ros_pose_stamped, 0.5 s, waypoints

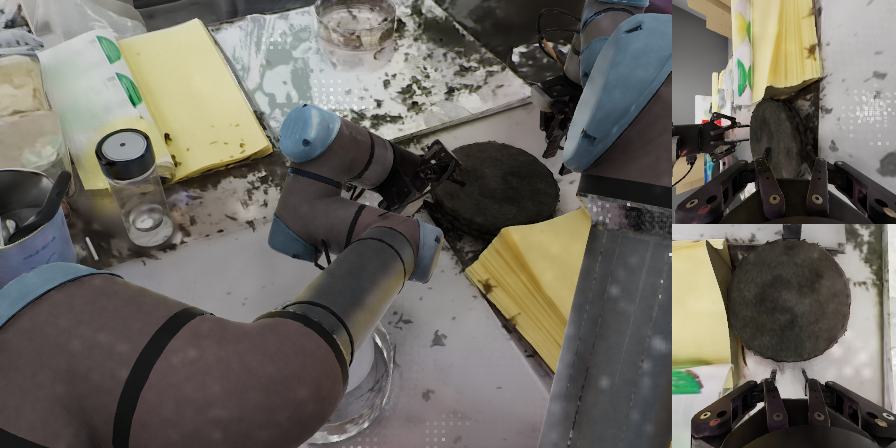R 659 -635 40, 0 0 -100, 100 0 0, 40. L 658 -415 44, 0 -76 -65, 0 65 -76, 57. Camera 80 16 752, 62 -26 -74, -38 -92 0
right_pose: {position: {x: 0.6590, y: -0.6348, z: 0.0398}, orientation: {x: 0.707, y: 0.707, z: 0.000, w: 0.003}}
right_gripper: {position: 0.0398}
left_pose: {position: {x: 0.6583, y: -0.4147, z: 0.0435}, orientation: {x: -0.001, y: -0.908, z: 0.419, w: 0.001}}
left_gripper: {position: 0.0571}

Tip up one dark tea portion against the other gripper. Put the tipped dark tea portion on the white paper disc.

right_pose: {position: {x: 0.6586, y: -0.6270, z: 0.0349}, orientation: {x: 0.706, y: 0.708, z: 0.000, w: 0.002}}
right_gripper: {position: 0.0397}
left_pose: {position: {x: 0.6577, y: -0.4447, z: 0.0406}, orientation: {x: -0.002, y: -0.908, z: 0.419, w: 0.001}}
left_gripper: {position: 0.0569}
